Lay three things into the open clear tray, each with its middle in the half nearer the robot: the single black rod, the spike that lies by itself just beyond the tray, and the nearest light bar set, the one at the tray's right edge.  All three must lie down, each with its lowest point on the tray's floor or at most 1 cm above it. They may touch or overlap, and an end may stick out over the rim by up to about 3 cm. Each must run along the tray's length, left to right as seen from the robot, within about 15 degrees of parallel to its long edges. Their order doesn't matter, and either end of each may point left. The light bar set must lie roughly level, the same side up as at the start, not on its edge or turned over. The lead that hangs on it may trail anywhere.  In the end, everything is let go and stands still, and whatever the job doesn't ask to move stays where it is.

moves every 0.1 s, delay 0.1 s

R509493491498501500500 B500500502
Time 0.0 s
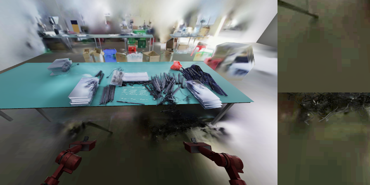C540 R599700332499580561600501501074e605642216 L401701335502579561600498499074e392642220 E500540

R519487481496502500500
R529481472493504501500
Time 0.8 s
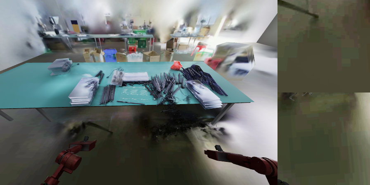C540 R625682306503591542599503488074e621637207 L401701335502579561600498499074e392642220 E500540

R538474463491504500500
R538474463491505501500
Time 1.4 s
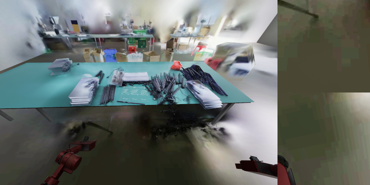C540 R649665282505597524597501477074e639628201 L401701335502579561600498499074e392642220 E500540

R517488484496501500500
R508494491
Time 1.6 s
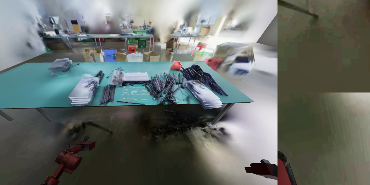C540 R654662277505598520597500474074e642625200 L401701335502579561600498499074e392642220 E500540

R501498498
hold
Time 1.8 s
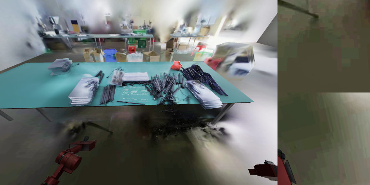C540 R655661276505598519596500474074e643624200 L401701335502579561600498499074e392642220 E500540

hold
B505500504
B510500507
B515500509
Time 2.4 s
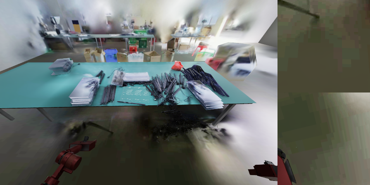C540 R655661275505598519597500474074e643624200 L401701335502579561600498499074e392642220 E500540

B520501512
B520501512
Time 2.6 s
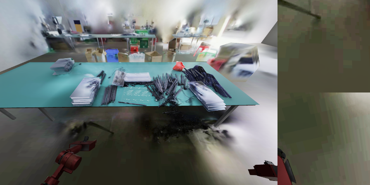C540 R655661275505598518597500474074e643624200 L401701335502579561600498499074e392642220 E500540

B520501512
B519501512
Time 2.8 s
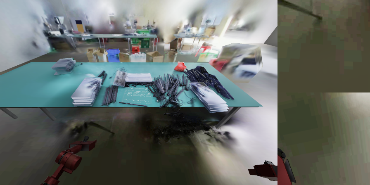C540 R655661275505598518597500474074e643624200 L401701335502579561600498499074e392642220 E500540

B519501512
B519501512
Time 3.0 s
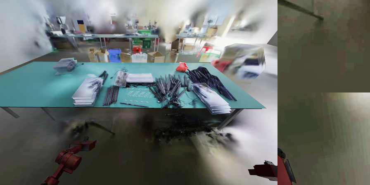C540 R655661275505598518597500474074e643624200 L401701335502579561600498499074e392642220 E500540

B519501512
B520500511
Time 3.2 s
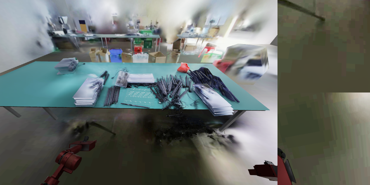C540 R655661275505598518597500474074e643624200 L401701335502579561600498499074e392642220 E500540

B520500512
B520500512
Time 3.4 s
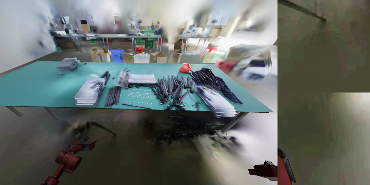C540 R655661275505598518597500474074e643624200 L401701335502579561600498499074e392642220 E500540

B520501512
B519501512
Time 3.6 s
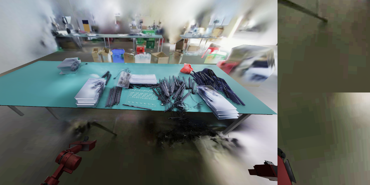C540 R655661275505598518597500474074e643624200 L401701335502579561600498499074e392642220 E500540

B519501512
B519501512
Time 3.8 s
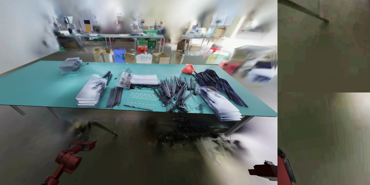C540 R655661275505598518597500474074e644624200 L401701335502579561600498499074e392642220 E500540

B519501512
B520501512
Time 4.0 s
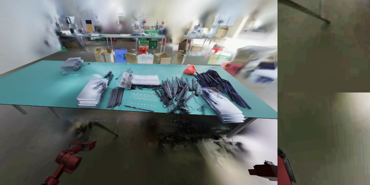C540 R655661275505598518597500474074e643624200 L401701335502579561600498499074e392642220 E500540

B520501512
B520501512
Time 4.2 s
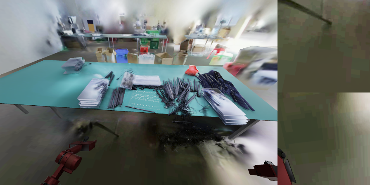C540 R655661275505598518597500474074e643624200 L401701335502579561600498499074e392642220 E500540

B520501511
B519501512
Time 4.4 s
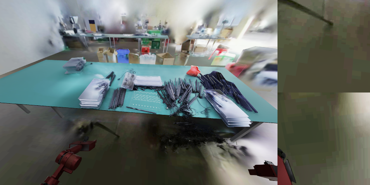C540 R655661275505598518597500474074e644624200 L401701335502579561600498499074e392642220 E500540

B519500512
B519500512
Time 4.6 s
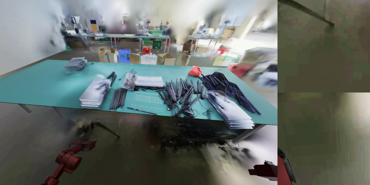C540 R655661275505598518597500474074e644624200 L401701335502579561600498499074e392642220 E500540

B519500512
B520501512
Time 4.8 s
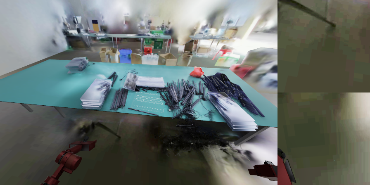C540 R655661275505598518597500474074e643624200 L401701335502579561600498499074e392642220 E500540

B520501512
B520501512
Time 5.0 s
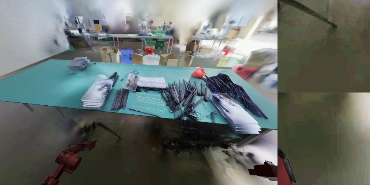C540 R655661275505598518597500474074e644624200 L401701335502579561600498499074e392642220 E500540

B520501512
B519501512
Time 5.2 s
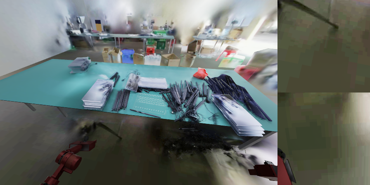C540 R655661275505598518597500474074e643624200 L401701335502579561600498499074e392642220 E500540

B519501512
B519501512
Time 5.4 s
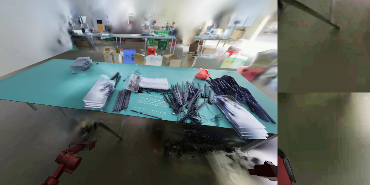C540 R655661275505598518597500474074e644624200 L401701335502579561600498499074e392642220 E500540

B520500512
B520500512
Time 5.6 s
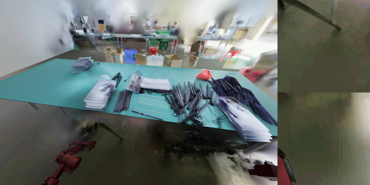C540 R655661275505598518597500474074e644624200 L401701335502579561600498499074e392642220 E500540

B520500511
B520501511
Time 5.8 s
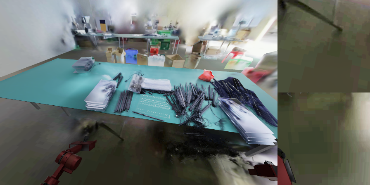C540 R655661275505598518597500474074e643624200 L401701335502579561600498499074e392642220 E500540

B519501512
B519501512
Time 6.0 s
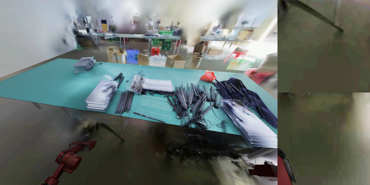C540 R655661275505598518597500474074e644624200 L401701335502579561600498499074e392642220 E500540

B519501512
B520500512
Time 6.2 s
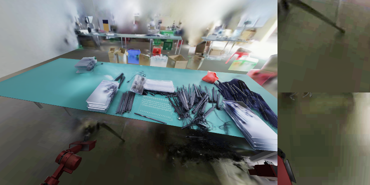C540 R655661275505598518597500474074e644624200 L401701335502579561600498499074e392642220 E500540

B520500512
B520500512
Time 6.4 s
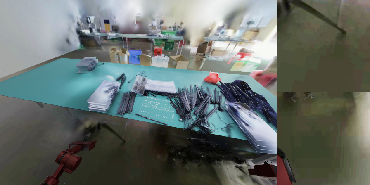C540 R655661275505598518597500474074e644624200 L401701335502579561600498499074e392642220 E500540

B520501512
B519501512
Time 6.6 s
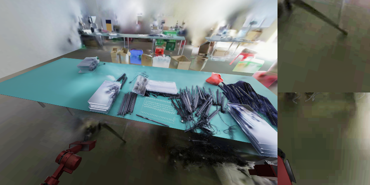C540 R655661275505598518597500474074e643624200 L401701335502579561600498499074e392642220 E500540

B519501512
B519501512
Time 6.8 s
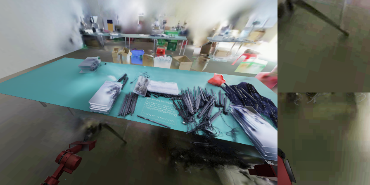C540 R655661275505598518597500474074e644624200 L401701335502579561600498499074e392642220 E500540

B519500512
B520500512
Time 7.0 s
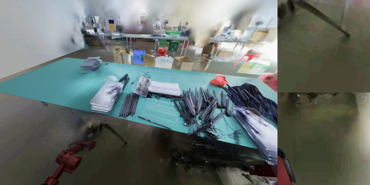C540 R655661275505598518597500474074e644624200 L401701335502579561600498499074e392642220 E500540

B520500512
B520501511
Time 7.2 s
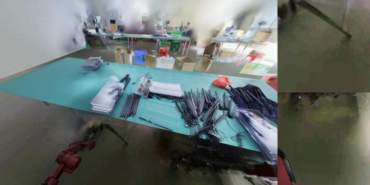C540 R655661275505598518597500474074e643624200 L401701335502579561600498499074e392642220 E500540

B520501511
B520501512
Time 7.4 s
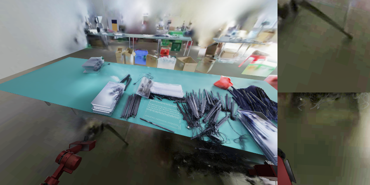C540 R655661275505598518597500474074e644624200 L401701335502579561600498499074e392642220 E500540

B519500512
B519500512
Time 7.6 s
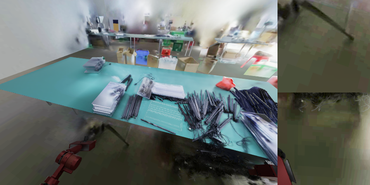C540 R655661275505598518597500474074e644624200 L401701335502579561600498499074e392642220 E500540

B519500512
B520501512
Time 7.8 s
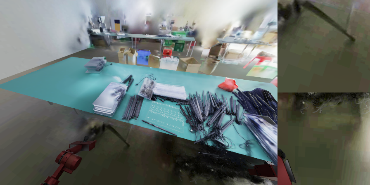C540 R655661275505598518597500474074e643624200 L401701335502579561600498499074e392642220 E500540

B520501512
B520501512
